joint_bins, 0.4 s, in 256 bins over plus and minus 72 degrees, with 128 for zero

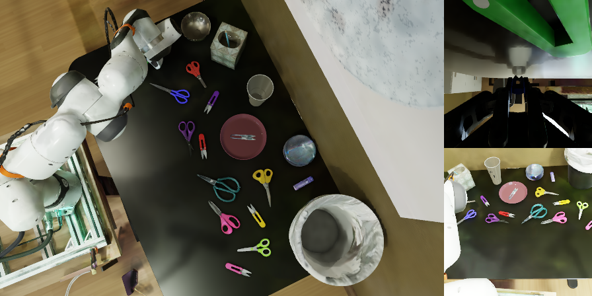R joints 16 71 26 -76 7 92 32, 322 395 29, -87 2 -50, -1 -100 -1, 20. Camera 559 -240 1414, 4 12 -99, 93 -37 -1

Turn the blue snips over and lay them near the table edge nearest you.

128 128 128 128 128 128 128 0
